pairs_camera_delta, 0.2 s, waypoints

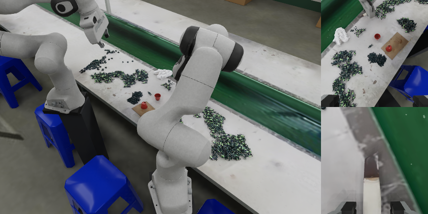R 186 -103 1363, 0 70 72, 92 -28 27, 36. L -274 -327 1091, 27 67 69, -9 73 -68, 78. Camera 941, -1 -69 -73

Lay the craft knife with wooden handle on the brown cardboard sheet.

R: position x=+1 y=+8 z=+11 rotation rx=+0.3 ry=-0.4 rz=-0.2 grip=+3 | L: position x=+0 y=+0 z=+0
